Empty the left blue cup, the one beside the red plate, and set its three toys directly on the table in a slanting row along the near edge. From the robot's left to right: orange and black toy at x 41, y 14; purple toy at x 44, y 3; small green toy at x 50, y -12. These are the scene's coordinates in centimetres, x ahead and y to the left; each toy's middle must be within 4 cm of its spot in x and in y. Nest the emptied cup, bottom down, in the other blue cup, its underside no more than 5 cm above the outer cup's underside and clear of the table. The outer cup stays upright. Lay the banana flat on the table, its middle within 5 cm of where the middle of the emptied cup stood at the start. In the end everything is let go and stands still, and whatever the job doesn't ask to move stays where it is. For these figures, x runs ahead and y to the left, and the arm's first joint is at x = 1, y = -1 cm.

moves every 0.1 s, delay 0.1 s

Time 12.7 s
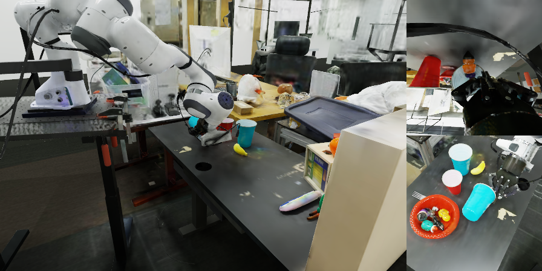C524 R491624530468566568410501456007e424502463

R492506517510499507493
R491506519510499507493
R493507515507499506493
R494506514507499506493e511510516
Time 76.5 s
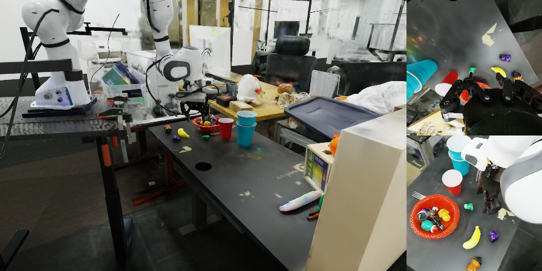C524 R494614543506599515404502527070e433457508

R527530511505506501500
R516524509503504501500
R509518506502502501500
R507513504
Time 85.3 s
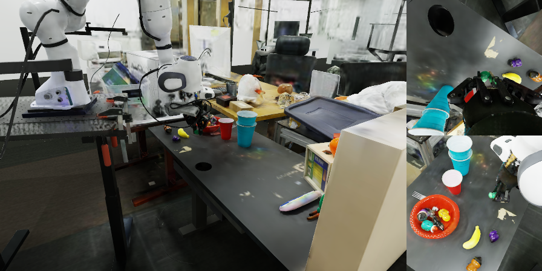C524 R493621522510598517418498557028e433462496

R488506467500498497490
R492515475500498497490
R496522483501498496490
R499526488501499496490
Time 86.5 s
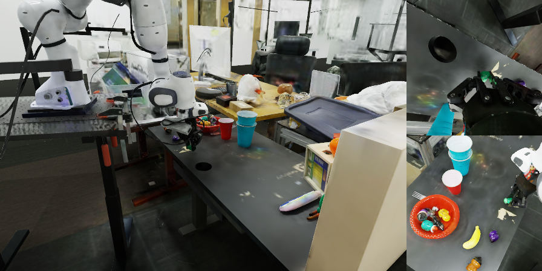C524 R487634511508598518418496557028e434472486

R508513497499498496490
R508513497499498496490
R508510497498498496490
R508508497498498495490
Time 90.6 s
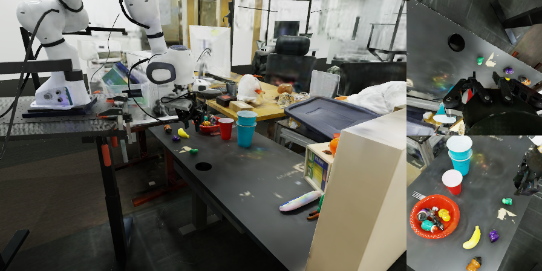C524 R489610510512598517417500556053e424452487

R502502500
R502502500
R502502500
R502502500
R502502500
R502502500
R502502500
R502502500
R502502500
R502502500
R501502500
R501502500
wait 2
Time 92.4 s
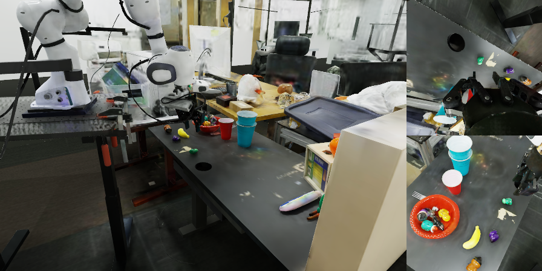C524 R489610510512598518418500557053e424452487

hold
hold
hold
hold
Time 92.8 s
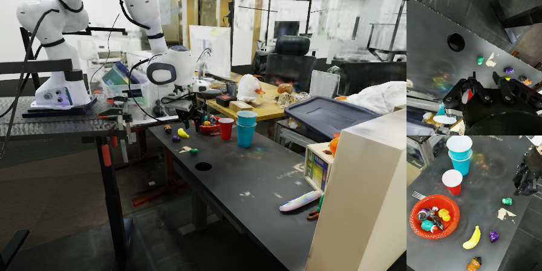C524 R489610510512598518418500557053e424452487

hold
hold
hold
hold
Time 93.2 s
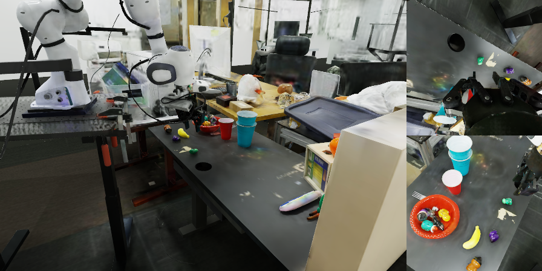C524 R489610510512598517418500557053e424452487

done
